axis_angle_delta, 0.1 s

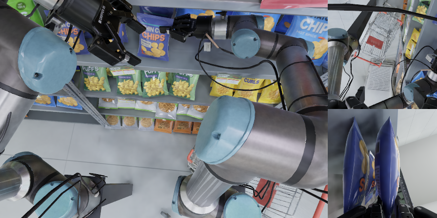R 593 -9 164, 10 98 -20, -94 16 30, 22. L 350 28 414, -10 -69 -71, 99 -3 -11, 81. Camera 75 -41 840, 31 2 -95, 6 -100 0

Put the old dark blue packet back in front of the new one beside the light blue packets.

right position: -0.1 -0.1 -0.5; rotation: 0.29 -0.91 0.30 2.9; gripper: 0.4
left position: 0.0 0.0 0.0; gripper: 8.1
